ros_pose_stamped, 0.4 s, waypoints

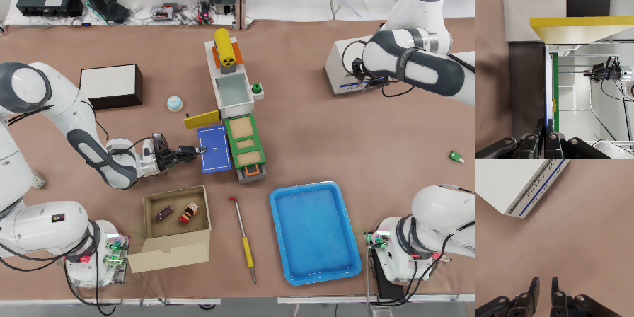R 468 -392 254, 0 0 -100, -61 -79 0, 15. L 316 156 78, 25 -97 0, -1 0 100, 3. Camera -86 18 1053, 35 1 -94, -1 -100 -1
right_pose: {position: {x: 0.4678, y: -0.3921, z: 0.2542}, orientation: {x: -0.946, y: 0.325, z: 0.000, w: 0.002}}
right_gripper: {position: 0.0150}
left_pose: {position: {x: 0.3161, y: 0.1561, z: 0.0781}, orientation: {x: 0.700, y: 0.089, z: 0.092, w: 0.703}}
left_gripper: {position: 0.0029}

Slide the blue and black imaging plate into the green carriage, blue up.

right_pose: {position: {x: 0.4673, y: -0.3922, z: 0.2542}, orientation: {x: -0.945, y: 0.326, z: -0.001, w: 0.000}}
right_gripper: {position: 0.0146}
left_pose: {position: {x: 0.3163, y: 0.1552, z: 0.0799}, orientation: {x: 0.698, y: 0.091, z: 0.096, w: 0.704}}
left_gripper: {position: 0.0002}
